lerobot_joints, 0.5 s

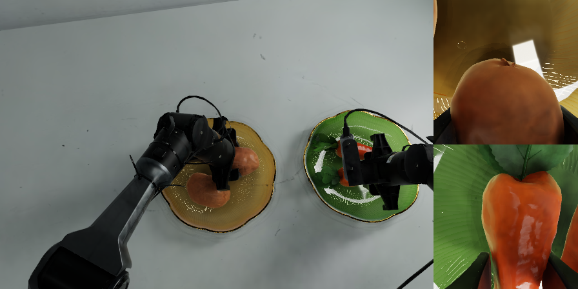R joints -10 95 -48 3 35 -99, 304 -343 34, 19 -1 -98, 98 -7 19, 33. L joints -35 134 -112 -25 57 -106, 384 -75 34, 1 -43 -90, 99 -13 7, 55. Camera 155 3 750, 35 -6 -93, -17 -99 0
{"right_j1.pos": -10.2, "right_j2.pos": 95.0, "right_j3.pos": -47.7, "right_j4.pos": 3.0, "right_j5.pos": 34.9, "right_j6.pos": -98.6, "right_grip.pos": 32, "left_j1.pos": -34.6, "left_j2.pos": 134.3, "left_j3.pos": -111.8, "left_j4.pos": -24.6, "left_j5.pos": 57.4, "left_j6.pos": -106.2, "left_grip.pos": 54}

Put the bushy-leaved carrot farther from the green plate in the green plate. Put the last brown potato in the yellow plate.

{"right_j1.pos": -10.5, "right_j2.pos": 88.7, "right_j3.pos": -49.6, "right_j4.pos": 2.7, "right_j5.pos": 43.2, "right_j6.pos": -98.3, "right_grip.pos": 55, "left_j1.pos": -33.9, "left_j2.pos": 127.8, "left_j3.pos": -108.0, "left_j4.pos": -23.8, "left_j5.pos": 59.8, "left_j6.pos": -106.6, "left_grip.pos": 77}
